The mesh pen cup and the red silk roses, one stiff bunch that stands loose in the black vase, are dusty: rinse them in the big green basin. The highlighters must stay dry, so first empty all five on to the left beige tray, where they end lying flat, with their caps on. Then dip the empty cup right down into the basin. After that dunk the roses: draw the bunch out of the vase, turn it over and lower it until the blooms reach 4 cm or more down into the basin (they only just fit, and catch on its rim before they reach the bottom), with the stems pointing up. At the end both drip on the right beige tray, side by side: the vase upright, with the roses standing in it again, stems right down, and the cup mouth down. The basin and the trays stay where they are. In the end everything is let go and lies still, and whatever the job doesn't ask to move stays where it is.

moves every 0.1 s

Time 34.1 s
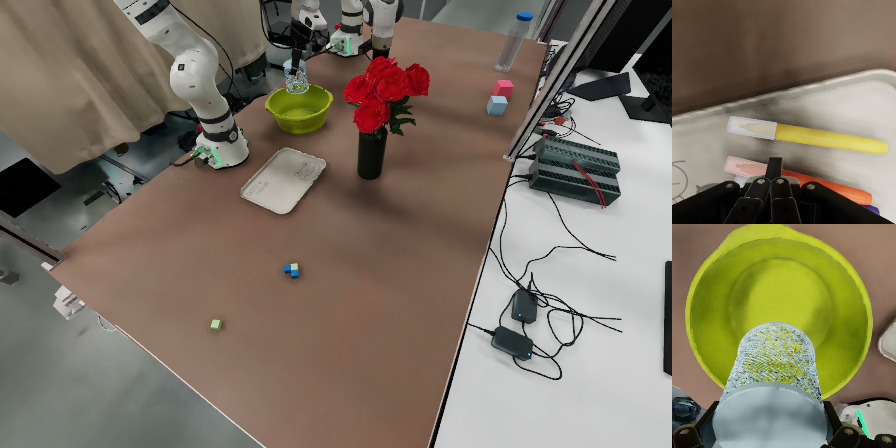C554 R454636536469595500502500400083e377523484 L547685598499600502560499580000e524530670

L505428499496497496518
L508415498495495494518
L511411495494493492538
L513413493493492490530
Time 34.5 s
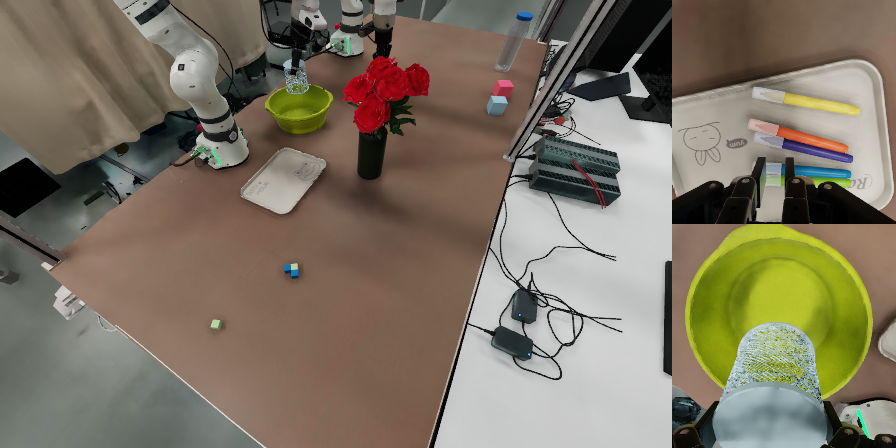C554 R454636536469595500502500400083e377523484 L550663595505600498558499582024e524524687

L515417491492492489540
L516420490492492488537
L517421489492492488540e486496546
L517422488492492487540e483498538
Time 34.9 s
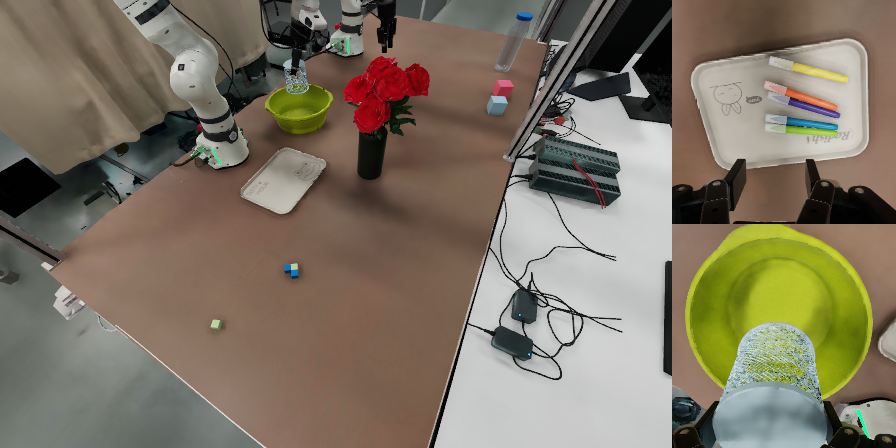C554 R454636536469595500502500400083e377523484 L553642590513599491554500584053e523522701

L514445493495493489535
L511468499497495492526
L508489503499496495518
L507499504500497496509
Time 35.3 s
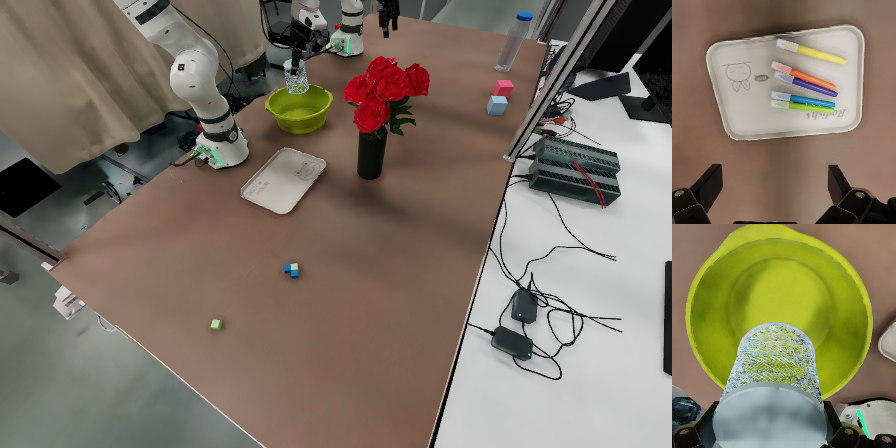C554 R455636536469595500502500400083e377523484 L555628588519597487551501586088e520522707

L507502503500497497500
L506502503500497497500
L504502502500498497500
L503502502
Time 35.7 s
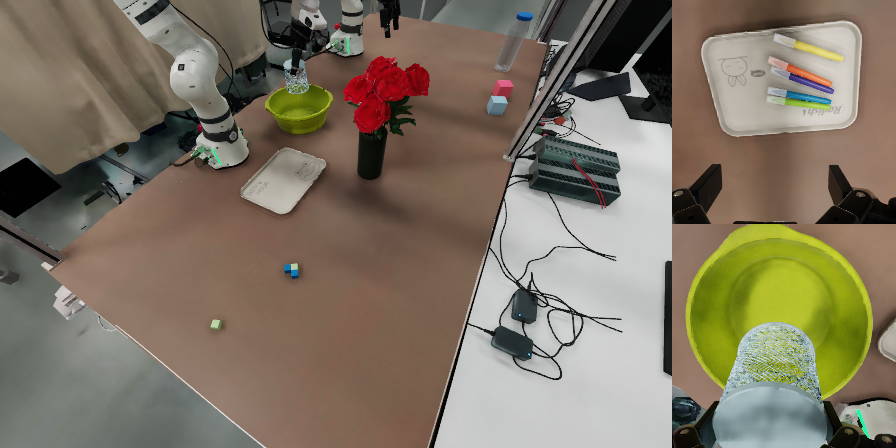C554 R455636536469595500502500400083e377523484 L557628588522597488549500587088e520522707

L501502502
hold
hold
hold
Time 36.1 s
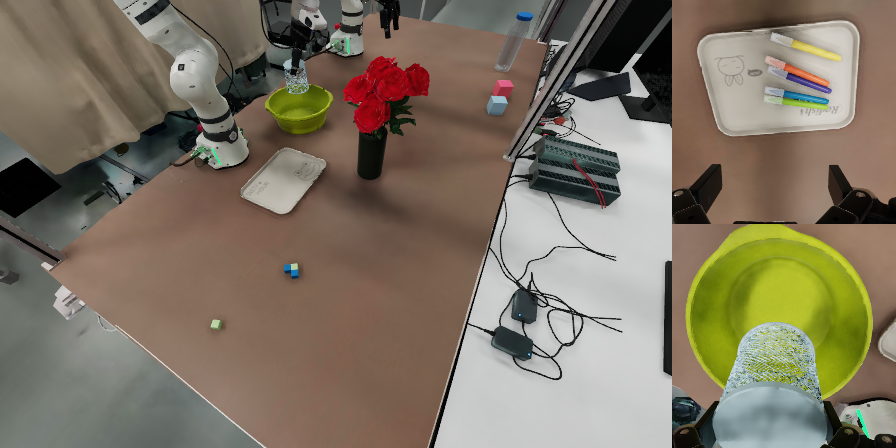C554 R455636536469595500502500400083e378523484 L557628589523597489548499588088e519522707

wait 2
R500515500
R501530499
R502544499
R500540497
R499544497
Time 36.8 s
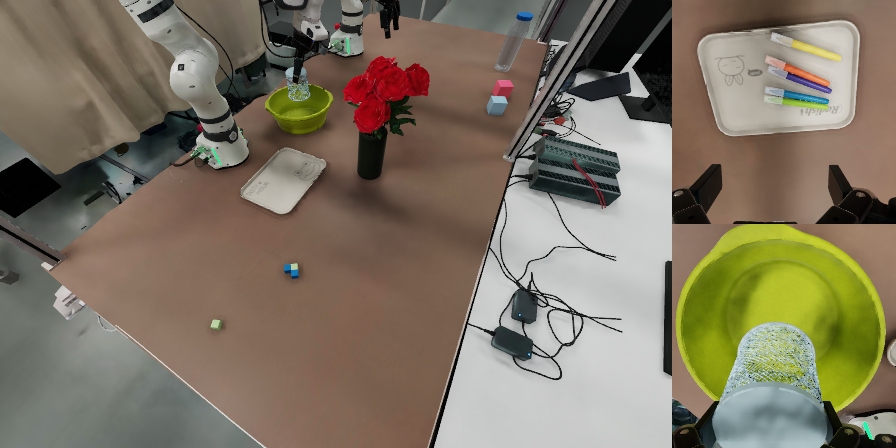C554 R455644536470595500502501400083e382523485 L557628589523597488548499588088e519522707

R499545497
R500550496
R499541496
R499540495
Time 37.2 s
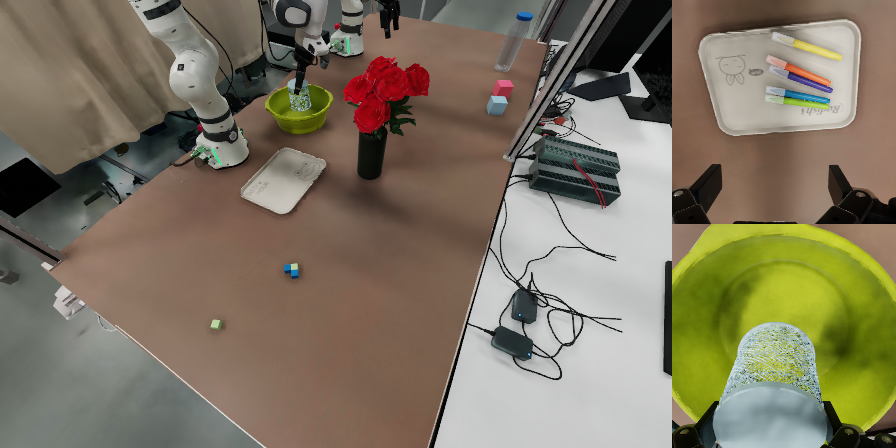C554 R455657537469595501501502400083e391523486 L557628589523597488548499587088e519522707

R499537495
R500536494
R499533494
R499529494
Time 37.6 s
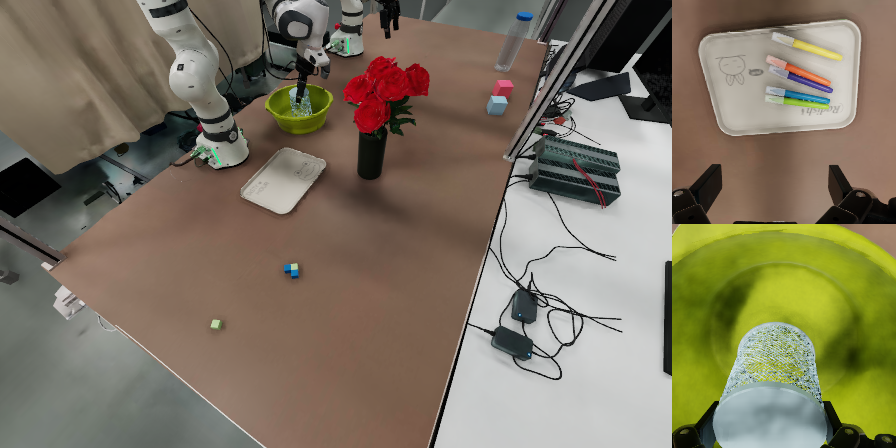C554 R455666537469595501501502400083e399523487 L557628589523597488548499587088e519522707

R499520495
R499516495
R499514494
R499511494
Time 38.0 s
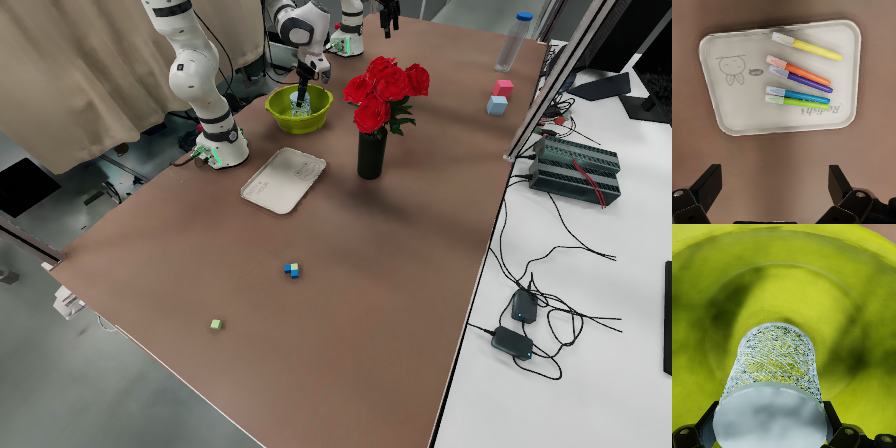C554 R455669537468595502501502400083e403524487 L557628589523597488548499587088e519522707

R498512494
R498512494
R498512493
R498513493
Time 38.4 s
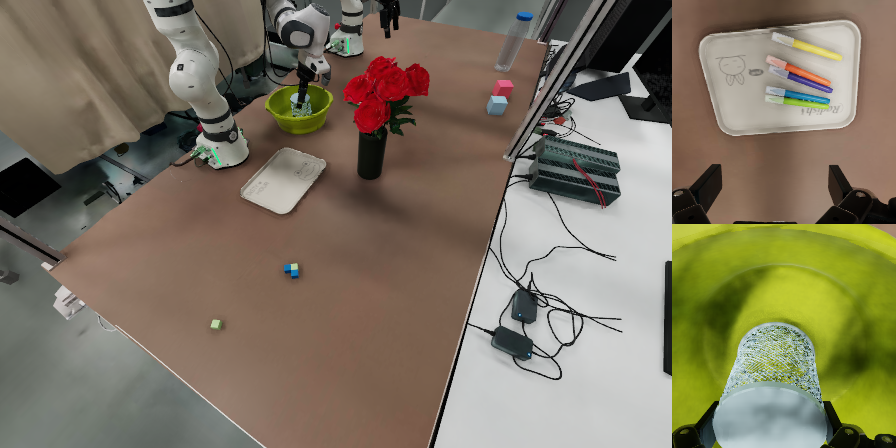C554 R456671537468595502501502400083e406525487 L557628589523597488548500587088e519522707

R498514493
R498512493
R498510493
R498507493
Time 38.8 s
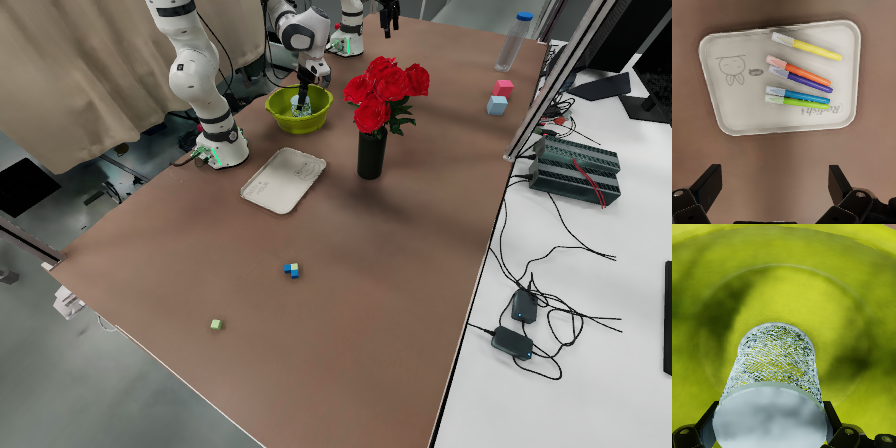C554 R456673537468595502501502400083e408525487 L557628589523597488548500587088e519522707

R498505493
R498505493
R498504493
R498504494
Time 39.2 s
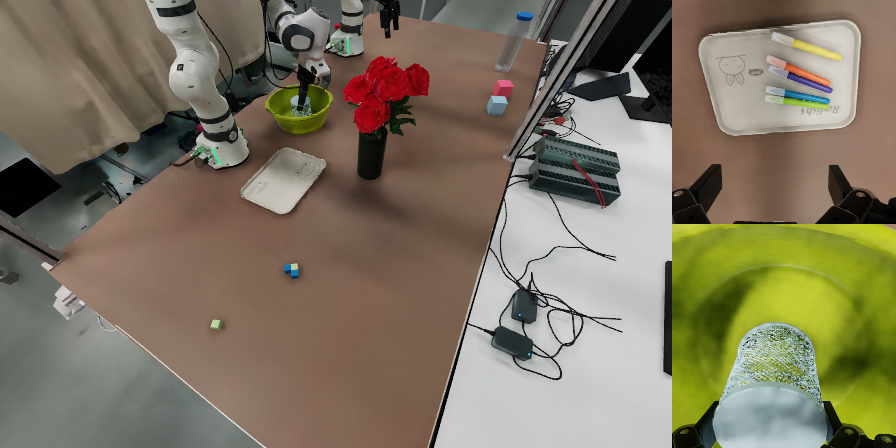C554 R456674537469595501501501400083e408525487 L557628589523597488548500588088e519522707

R498504495
R498503494
R498503494
R498503494
R498503494
R498481494
R498458494
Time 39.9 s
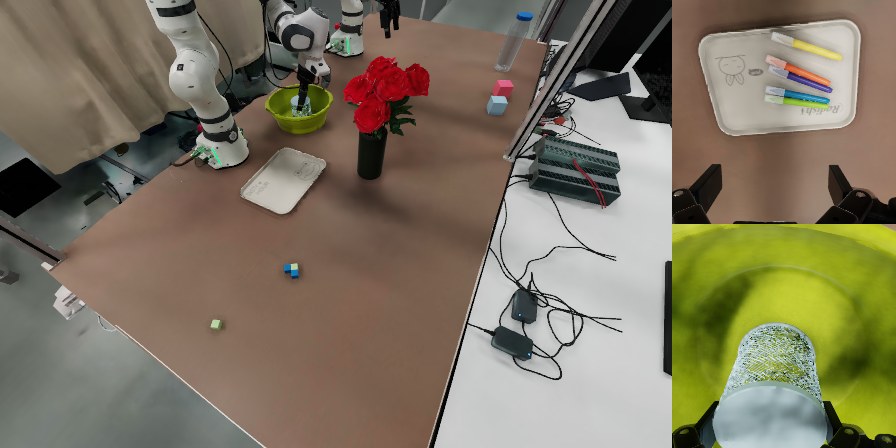C554 R456673536469595500501501400084e406525487 L557628589523597488549499587088e519522707

R498436495
R497418498
R497409501
R496429502502498500490
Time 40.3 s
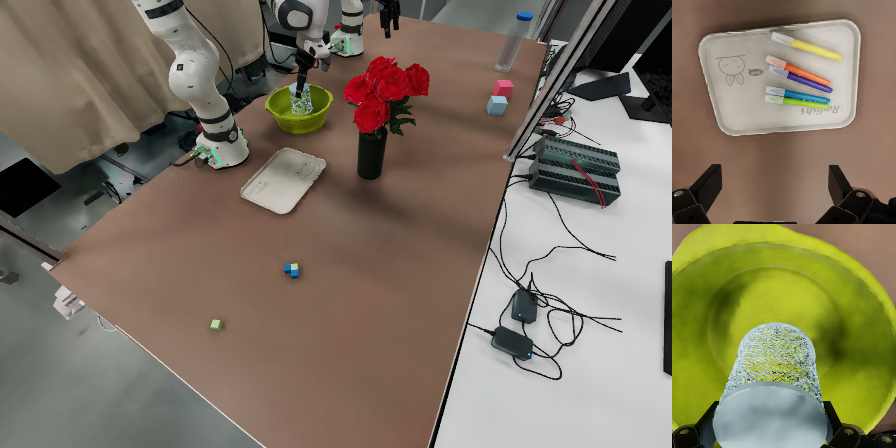C554 R457656534471596497500497400084e392523486 L557628589523597488549499587088e519522707

R494430503503498501490
R492430504504498503490
R492421505505497504490
R493437507505497503490
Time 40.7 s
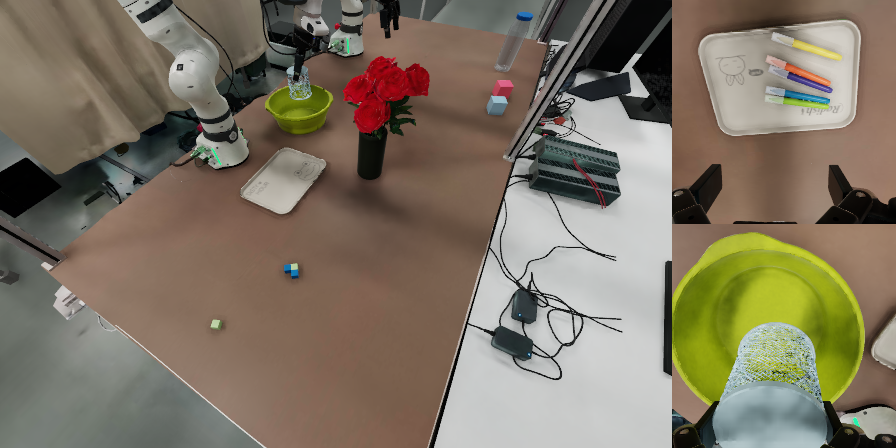C554 R457638533471596496499496400084e380523485 L557628589523597488549499587088e519522707

R492455509505497503490
R490475509505497503490
R489485509505497504490
R490488509505497504490
